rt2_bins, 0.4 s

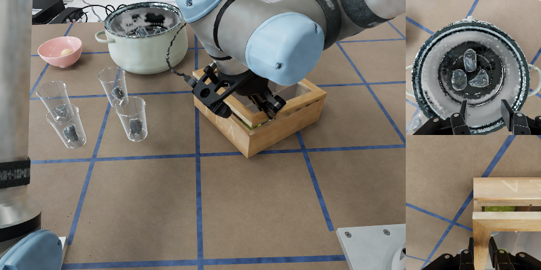R 331 -152 112, 24 -42 -87, 86 52 -1, 24. L 749 118 208, 0 0 -100, 51 -86 0, 50. Camera -146 -13 534, 70 0 -71, -3 -100 -3

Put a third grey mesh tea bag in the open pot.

0 129 127 126 126 127 128 134 128 128 128 128 128 128 110
